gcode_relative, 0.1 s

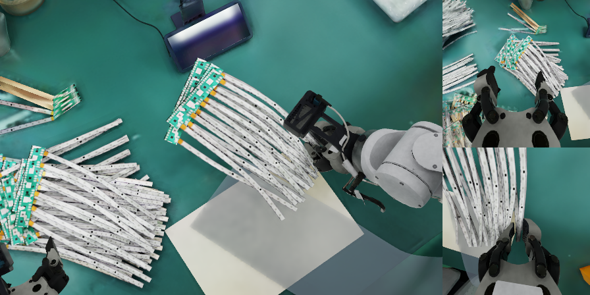R 367 -246 87, 54 17 -83, 30 -95 0, 16. L 459 245 179, 80 -9 -60, -12 -99 -1, 78. Camera 254 28 1018, 20 -14 -97, -57 -82 0

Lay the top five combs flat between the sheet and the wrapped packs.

T1 G91 G1 X0.1 Y-14.1 Z-0.6 A0.0 B0.1 C-0.8 S0.0
T2 G91 G1 X0.9 Y-2.2 Z-4.9 A-0.2 B0.8 C1.3 S48.6
